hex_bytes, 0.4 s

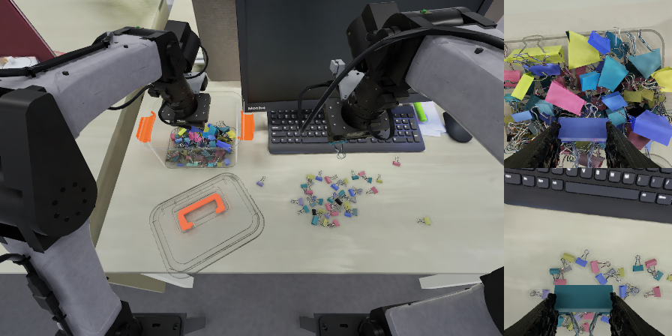R 173 399 307, -3 97 23, 99 0 13, 35. L -142 468 395, 5 97 23, 100 -3 -9, 31. Camera 564, -1 86 50, 100 1 0

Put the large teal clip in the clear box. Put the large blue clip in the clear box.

804800802800800800ACC7F57FD8AE8177B1803B9F
